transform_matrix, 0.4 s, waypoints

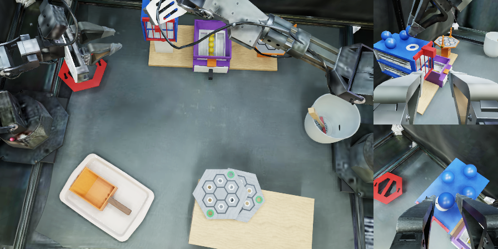R 262 123 280, 52 54 -66, 72 -69 0, 25. L 151 214 270, 49 -83 -27, -86 -51 0, 29. Camera -225 24 916, 29 2 -96, 10 -99 1
right matrix: 0.455 0.721 0.523 0.262 0.477 -0.693 0.540 0.123 0.752 0.004 -0.659 0.280; gripper: 0.025
left matrix: 0.137 -0.862 0.487 0.151 -0.233 -0.506 -0.830 0.214 0.963 0.000 -0.270 0.270; gripper: 0.029

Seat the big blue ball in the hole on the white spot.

right matrix: 0.445 0.717 0.537 0.263 0.464 -0.697 0.547 0.126 0.766 0.006 -0.642 0.273; gripper: 0.018
left matrix: 0.137 -0.863 0.486 0.151 -0.237 -0.505 -0.830 0.213 0.962 -0.001 -0.274 0.271; gripper: 0.030
